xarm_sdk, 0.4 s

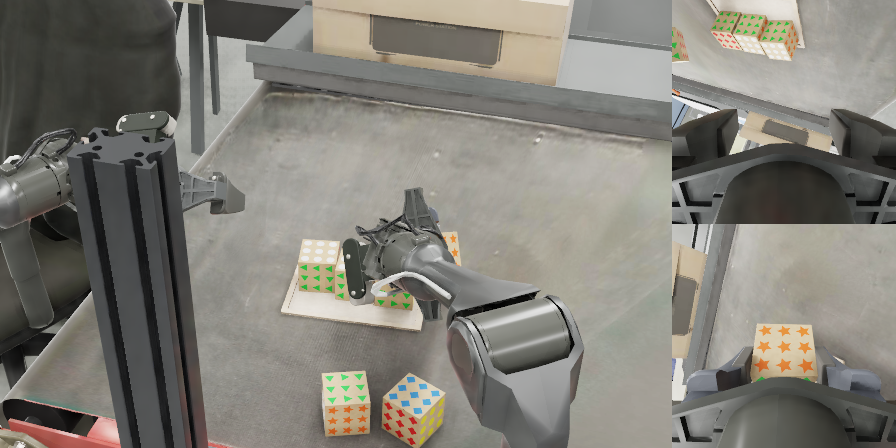R 422 -134 152, 80 -7 -60, -59 -31 -75, 55. L 348 150 227, 73 -33 -60, 15 93 -33, 85. Camera -548 -284 913, 77 23 -59, 28 -96 0
right.set_servo_cartesian([421.7, -133.7, 151.7, -128.6, -17.0, -81.9])
right.set_gripper_position(550)
left.set_servo_cartesian([348.3, 150.4, 227.2, -151.7, 46.7, -167.6])
left.set_gripper_position(845)

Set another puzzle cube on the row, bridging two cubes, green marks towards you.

right.set_servo_cartesian([415.2, -91.8, 191.6, -138.8, -57.0, -48.6])
right.set_gripper_position(142)
left.set_servo_cartesian([362.8, 146.6, 223.0, -153.7, 49.0, -169.8])
left.set_gripper_position(846)
